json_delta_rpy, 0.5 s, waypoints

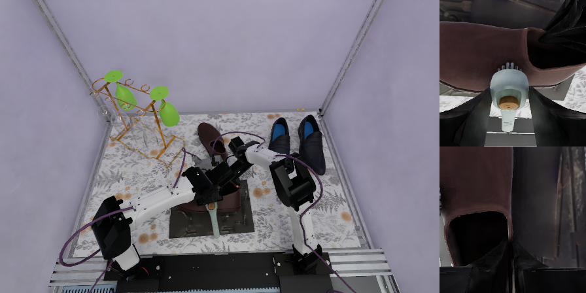R 276 -27 48, -36 70 -61, 84 -5 -55, 3. L 218 25 126, 40 -2 -91, 18 -98 10, 43. Camera -123 -7 973, 56 -1 -83, -2 -100 0

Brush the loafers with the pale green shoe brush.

{"right": {"position": {"x": -4.9, "y": -4.8, "z": -4.9}, "rotation": {"roll": -2.2, "pitch": 1.1, "yaw": 0.1}, "grip": 0.00}, "left": {"position": {"x": -3.3, "y": 85.3, "z": -18.5}, "rotation": {"roll": 2.0, "pitch": 8.6, "yaw": -8.0}, "grip": 0.00}}
